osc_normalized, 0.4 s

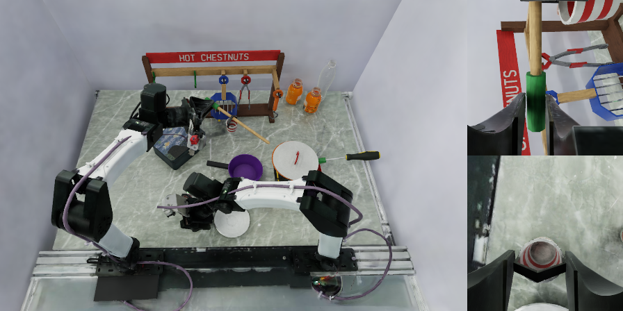R 113 113 69, -12 62 -78, 98 19 -1, 39. L 406 57 289, 30 -93 -23, -18 18 -97, 15. Camera -175 17 953, 52 -4 -85, -2 -100 3

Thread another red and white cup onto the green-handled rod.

[0.001, 0.000, 0.002, 0.000, 0.000, 0.000, 0.43, 0.000, 0.000, 0.000, 0.000, 0.000, 0.000, 1.00]
